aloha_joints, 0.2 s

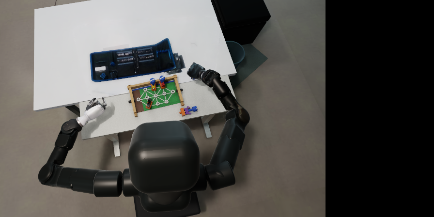R joints -53 -37 35 20 -54 -23 41, 560 -226 97, 7 -6 -100, 63 77 0, 31, tips -33 85 168, -36 139 179, -33 94 115, -52 95 113, -70 99 108. L joints -12 65 -24 0 117 8 43, 439 329 150, 97 -5 -25, -5 -100 0, 35, tips 3 88 164, 5 145 178, 14 99 112, 32 102 111, 50 107 111. Camera 25 -5 1151, 31 -2 -95, -8 -100 -1
[-0.212, 1.133, -0.420, -0.002, 2.046, 0.131, 0.757, 0.40, 0.003, 0.088, 0.164, 0.005, 0.145, 0.178, 0.014, 0.099, 0.112, 0.032, 0.102, 0.111, 0.050, 0.107, 0.111, -0.916, -0.654, 0.610, 0.350, -0.946, -0.401, 0.709, 0.36, -0.033, 0.085, 0.168, -0.036, 0.139, 0.179, -0.033, 0.094, 0.115, -0.052, 0.095, 0.113, -0.070, 0.099, 0.108]

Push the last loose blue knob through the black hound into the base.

[-0.212, 1.133, -0.420, -0.002, 2.046, 0.131, 0.757, 0.48, 0.003, 0.089, 0.164, 0.005, 0.144, 0.177, 0.014, 0.099, 0.112, 0.032, 0.102, 0.111, 0.050, 0.107, 0.111, -1.005, -0.615, 0.640, 0.304, -0.684, -0.346, 0.879, 0.01, -0.033, 0.085, 0.168, -0.036, 0.139, 0.179, -0.033, 0.094, 0.115, -0.052, 0.095, 0.113, -0.070, 0.099, 0.108]
